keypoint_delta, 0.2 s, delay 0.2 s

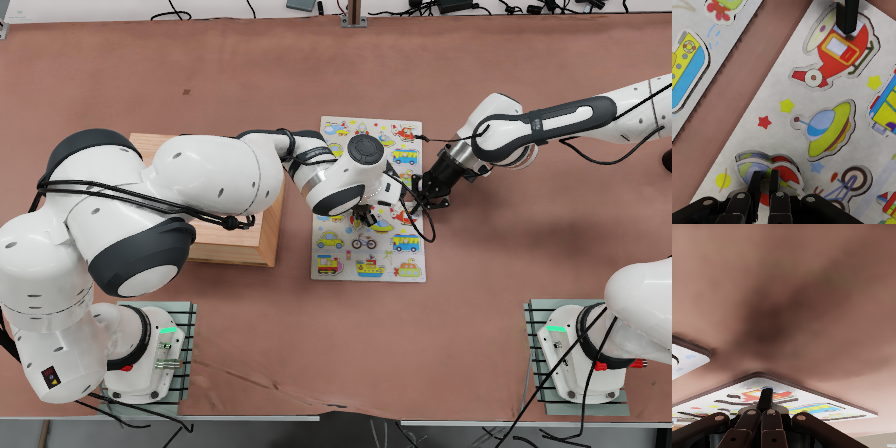R 190 1024 376, -54 64 -54, 70 -1 -71, 0. L 38 1011 362, 0 100 0, 51 0 -86, 12. Camera 1041, -2 95 31, 100 2 0

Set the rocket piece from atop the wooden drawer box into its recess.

R493520504498498502498499502 L503511501493500515504499494
